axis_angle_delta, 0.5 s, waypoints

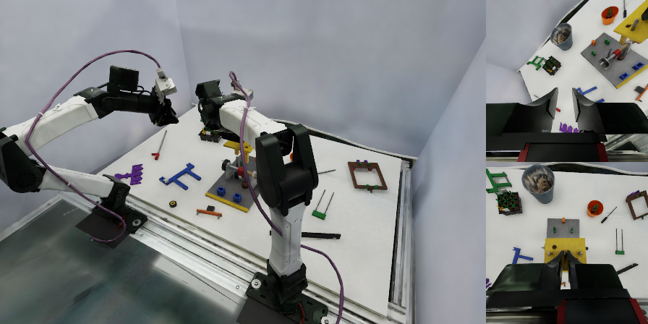R 317 -6 231, 83 1 -56, 2 -100 3, 7. L 284 240 266, 83 -39 -41, -54 -76 -36, 32. Camera -290 -340 692, 68 37 -63, 47 -88 -1

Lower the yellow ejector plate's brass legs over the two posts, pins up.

right position: 1.7 1.6 -0.5; rotation: 0.47 -0.83 -0.29 6.0; gripper: 0.0
left position: 0.0 0.0 0.0; rotation: -0.81 0.55 0.20 0.1; gripper: 3.3
